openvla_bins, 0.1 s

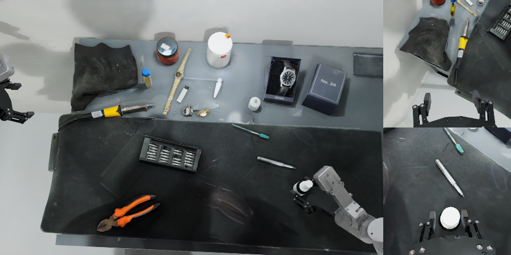R 281 154 1168, -49 -32 81, 73 -66 18, 43. L -391 -62 1058, 51 -5 86, 47 86 -23, 70. Camera 1208, 0 -26 -97

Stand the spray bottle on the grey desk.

128 128 128 128 128 128 85 128 128 128 128 128 128 255
